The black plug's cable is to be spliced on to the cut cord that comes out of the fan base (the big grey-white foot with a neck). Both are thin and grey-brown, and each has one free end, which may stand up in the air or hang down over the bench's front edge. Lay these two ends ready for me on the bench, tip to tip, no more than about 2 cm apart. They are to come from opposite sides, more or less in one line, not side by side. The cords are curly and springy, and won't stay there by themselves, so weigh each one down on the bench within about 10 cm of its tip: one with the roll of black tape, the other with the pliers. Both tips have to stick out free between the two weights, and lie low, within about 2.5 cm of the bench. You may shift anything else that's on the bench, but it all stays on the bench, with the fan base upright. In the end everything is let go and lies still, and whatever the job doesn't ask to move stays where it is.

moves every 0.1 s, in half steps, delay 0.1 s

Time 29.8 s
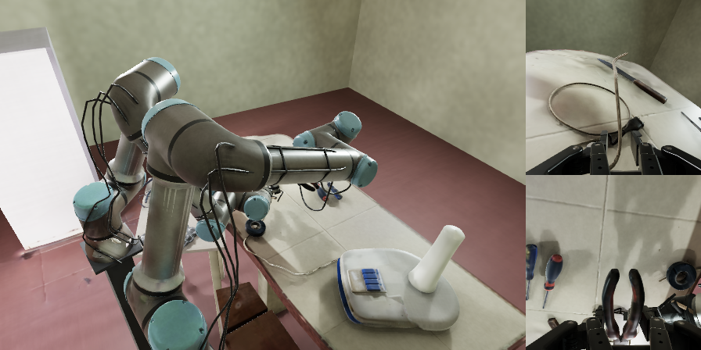C537 R539684489470588536423500437045 L505716516508547588596473506032

hold
hold
L500498500500500500468
L500498500500500500468
L500498500500500500468
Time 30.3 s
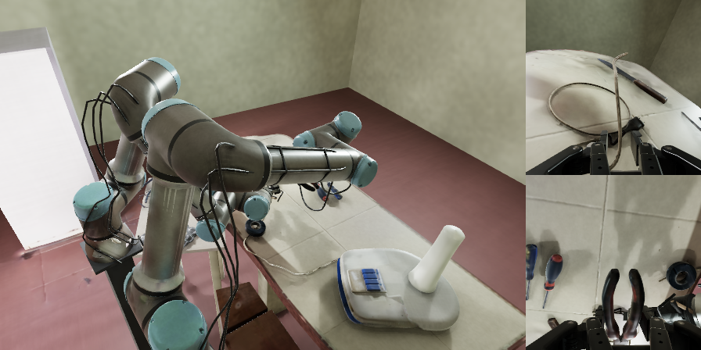C537 R539684489470588536423500437045 L505716517508547588596473506032

hold
L501498498500500500483
hold
hold
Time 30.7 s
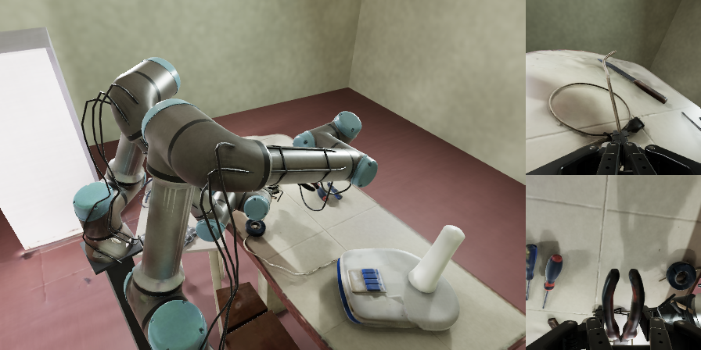C537 R539684489470588536423500437045 L505716517507547588596473506003

hold
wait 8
L500502500495512503497
L502502501491522505497
L503504503486548511497
